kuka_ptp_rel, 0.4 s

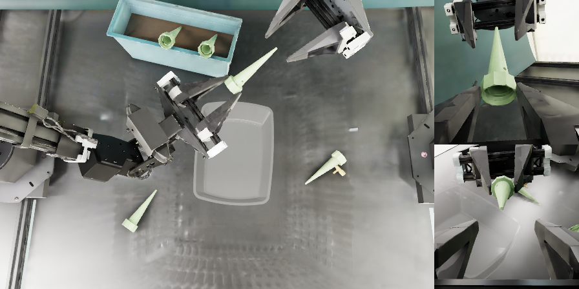R joints -50 4 29 81 77 -125, 144 -87 236, -54 80 -26, 82 57 6, 48. L joints -7 20 41 139 81 -154, 80 0 199, 56 -80 21, -80 -59 -13, 28. Camera -133 1 686, 23 4 -97, 2 -100 -3

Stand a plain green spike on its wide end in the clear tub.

R: PTP_REL {A1 3.03, A2 0.12, A3 0.48, A4 1.66, A5 -2.69, A6 -0.22}
R: GRIP(47.6)
L: PTP_REL {A1 0.02, A2 -0.03, A3 0.01, A4 0.02, A5 0.01, A6 -0.07}
L: GRIP(0.0)
